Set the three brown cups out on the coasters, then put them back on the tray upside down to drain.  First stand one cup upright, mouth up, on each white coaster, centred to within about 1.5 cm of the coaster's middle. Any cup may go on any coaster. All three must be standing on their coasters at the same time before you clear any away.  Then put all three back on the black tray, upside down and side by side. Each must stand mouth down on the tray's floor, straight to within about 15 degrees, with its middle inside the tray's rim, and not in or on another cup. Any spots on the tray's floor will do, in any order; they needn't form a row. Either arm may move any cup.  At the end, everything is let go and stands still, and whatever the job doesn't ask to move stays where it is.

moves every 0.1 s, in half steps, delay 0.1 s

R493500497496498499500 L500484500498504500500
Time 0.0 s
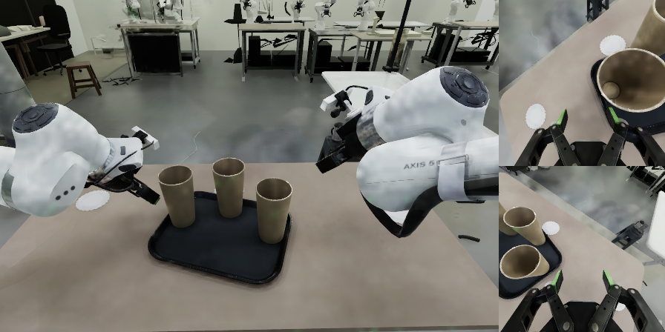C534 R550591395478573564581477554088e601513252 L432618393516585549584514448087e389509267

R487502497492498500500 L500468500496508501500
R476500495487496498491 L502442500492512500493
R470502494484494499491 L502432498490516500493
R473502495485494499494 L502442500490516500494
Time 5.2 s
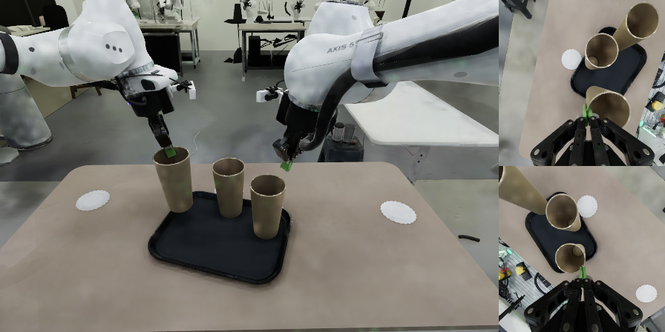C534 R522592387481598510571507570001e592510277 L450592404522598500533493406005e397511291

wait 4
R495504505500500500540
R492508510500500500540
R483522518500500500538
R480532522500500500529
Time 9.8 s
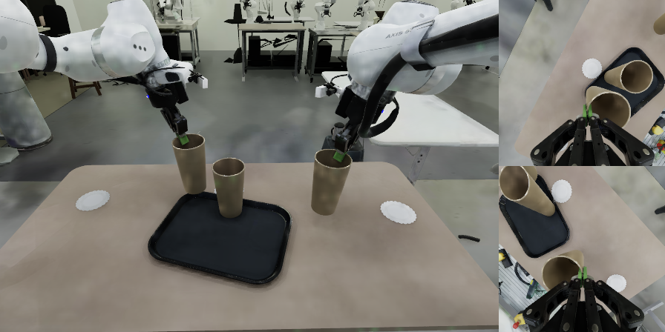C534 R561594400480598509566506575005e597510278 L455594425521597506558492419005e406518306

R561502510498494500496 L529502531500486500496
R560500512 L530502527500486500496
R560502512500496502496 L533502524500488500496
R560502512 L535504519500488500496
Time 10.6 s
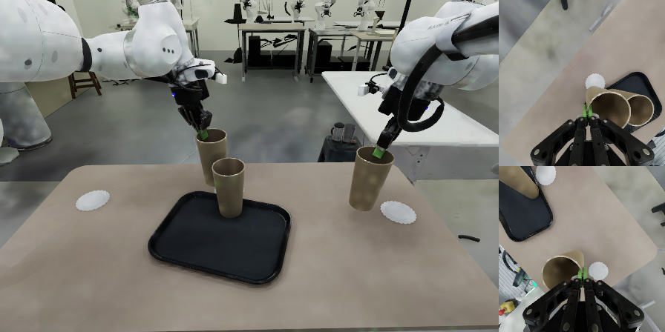C534 R588595405480598507562507578005e599510282 L469595433519598510573493432005e413525314

R562502512 L533514512500490500496
R560502514500496502496 L526522509500492500496
R558504515 L524522507500494500496
R558506515498496500496 L515524505
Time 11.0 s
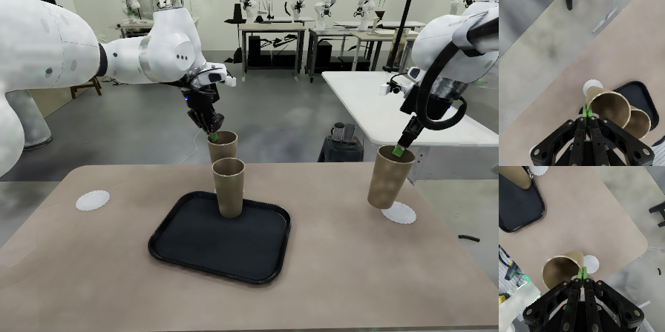C534 R601595408479598507560507580005e600511286 L475599434519597511577492437005e416527316

R560508514 L511526504500498502496
R554516513500496502496 L506524501
R549526512 L502522502
R532536508500498500496 L500520502
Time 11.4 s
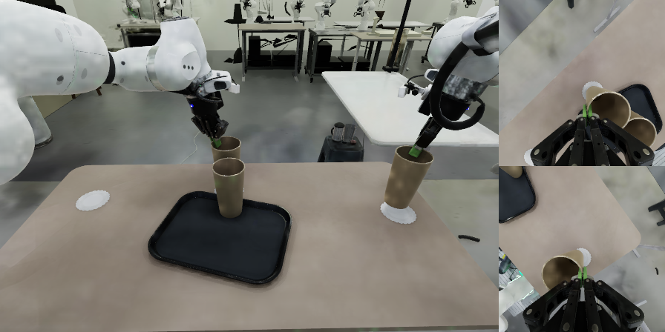C534 R614598410479598507558507581005e600512291 L476604434518598512578493438005e417528317

R518540509 L500518502
R501536506 L502514502
R498532502 L502512502
R498522500 L502510502
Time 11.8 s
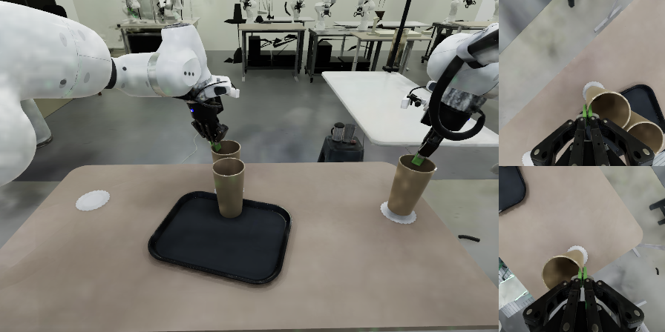C534 R616606411480598506557507582005e600513294 L475607435518598512578493438005e417529317

R498516502 L502508502
R498508502 L502506500
R498504500 L502506500
R498504500500498502526 L502508500500500498526
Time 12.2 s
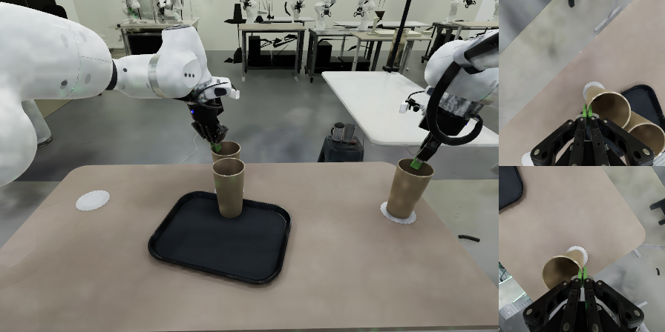C534 R616608411480598506557507582005e600513294 L475607435518598512578493438005e417529317

R498504500500498502526 L502508500500500498526
R498490500501500504523 L504500499500500500524
R498476502503500504513 L504488501500502500514
R501448496506500509507 L502474500500500500505
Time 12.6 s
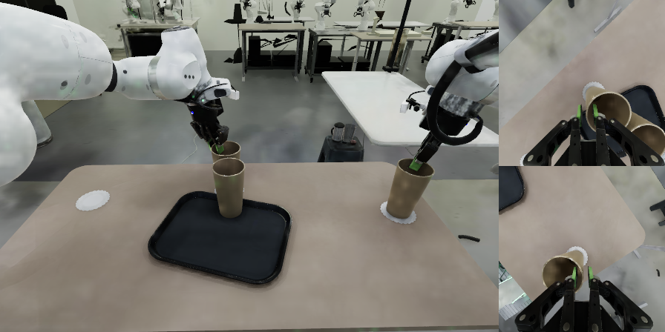C534 R616606412478597507557507582031e601512293 L476607435519597512578493438031e417528317

R503432487509500514500 L498466498
R518450468515500521516 L497452496
R527480454517500525513 L499444496
R531506445520500527524 L502456481
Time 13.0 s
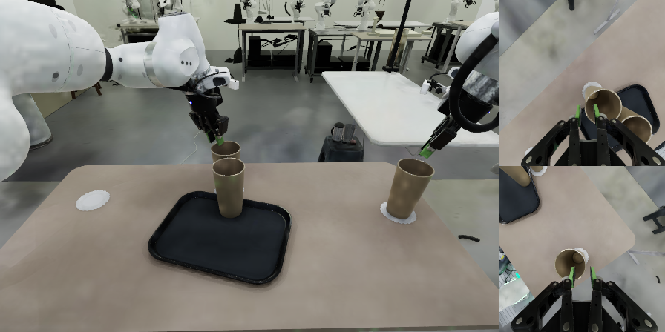C534 R620596406465592516556507582046e603511284 L476597434519597512578493438031e416527315

R528504447521500524515 L504472469
R523506450522500526527 L506490458498498500500
R523514452522500528517 L505496456
R519526463524500530518 L503504456500498502506
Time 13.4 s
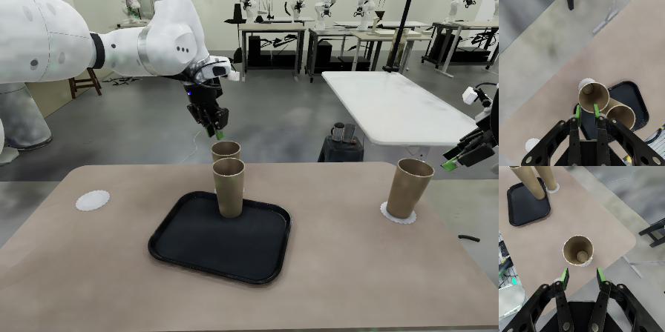C534 R626597395448580530556505583074e606511274 L477593427519598511579492439031e414523311

R510530471524500530509 L505504456500496502506
R503540483524500530512 L505504456500496500507
R498544492523500530500 L503506456
R495554505523500530500 L501508457
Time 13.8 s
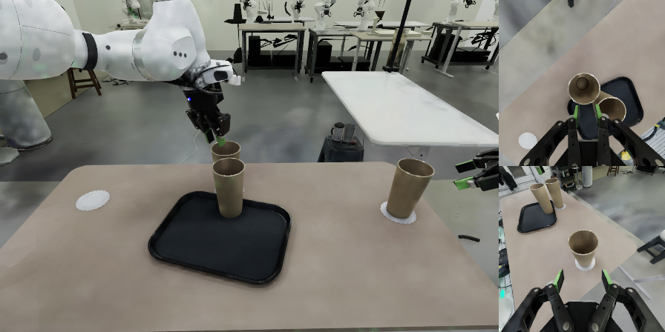C534 R627605390433560543556503583087e609511276 L478593418518598512580492441039e411519304

R490556510524500530500 L505506456502498500500
R488560513524502530500 L505504464
R488556511523502530500 L501504473500498502500
R494534509514500518500 L500504488
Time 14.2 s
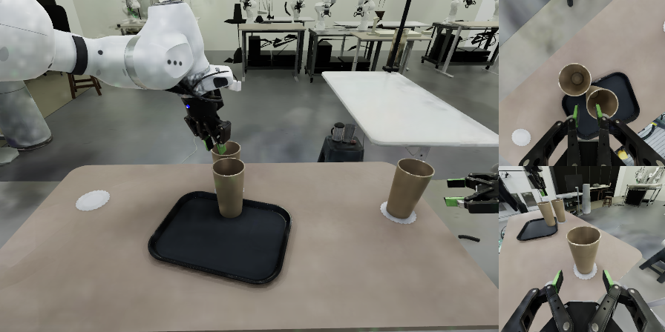C534 R625617392423537552556502583087e610514293 L478594410518598513581493442039e408516299

R498526509511500514500 L501502496
R496518509513502516500
R495534503514502518500
R495532505511500512500
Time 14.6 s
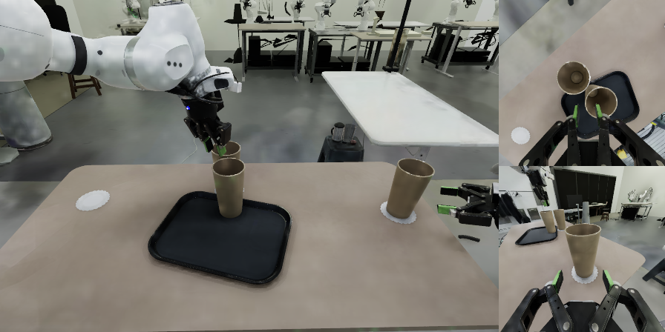C534 R624624392420523555557501582087e610519307 L479594410518598513581493442039e408515298

R494514509508500509500
R499508506506500509500
R500514502506500509500
R499514504506500507500
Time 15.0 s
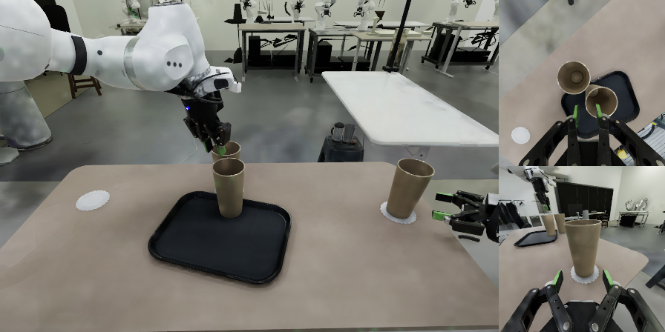C534 R623627393418516556556501583087e612524316 L478594409518598513581493442039e408515298

R497514505506502507500
R497510505507502507500
R500508502505500505500
hold
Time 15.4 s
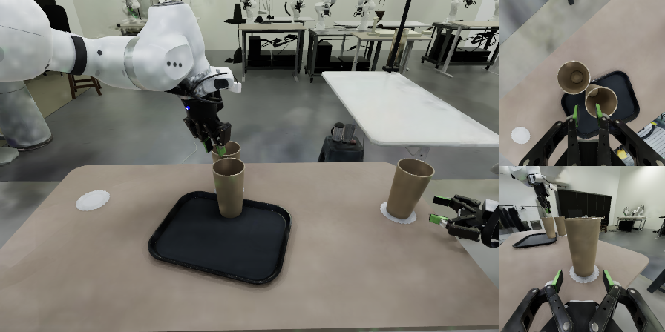C534 R623629393418510557557501582087e614527320 L478594409517598512581493442039e408515298

R501498504
R498498500
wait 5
L500510500
L500518502
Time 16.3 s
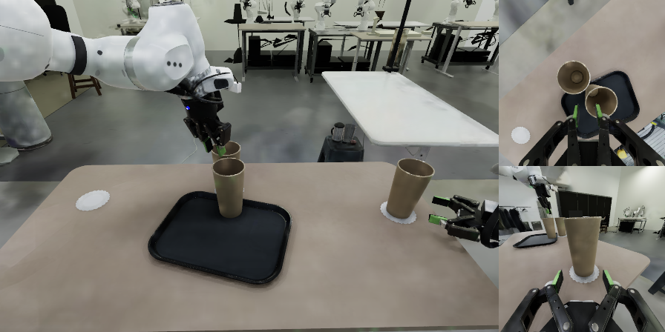C534 R622629394418510556557501582087e614528321 L478594409517598512581493442039e408515298

L502536502
L504546501
L504546499
L502538502
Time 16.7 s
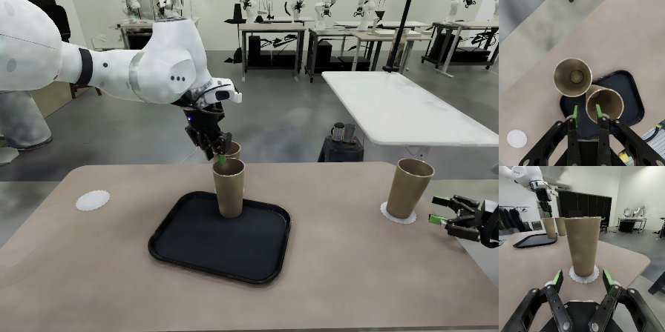C534 R622629394418510556557501582087e614528321 L478603409517598512581493442039e409516299

L502526502
L502518500
L502508500500500498461
L502504500500500498461
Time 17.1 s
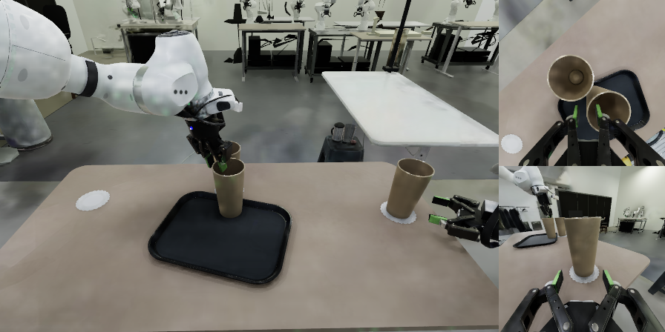C534 R622629394418510556557501582087e614528321 L479607409517598512581493442036e410517300

L500502500500500498464
L500502500502500498474
L502492502502500498484
L502482500500500498495
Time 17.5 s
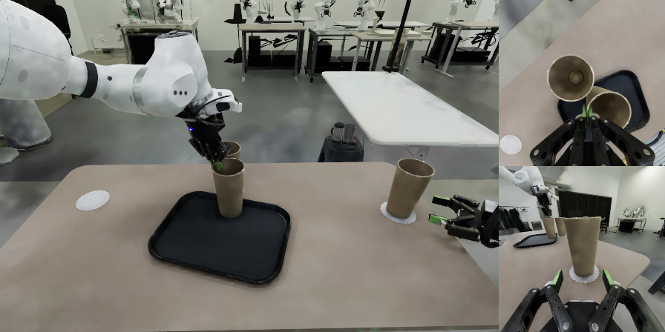C534 R622629394418510556557501582087e614528321 L479607410518598513581493442005e409516300

L500460498
L498446498
L500436498
L500438500
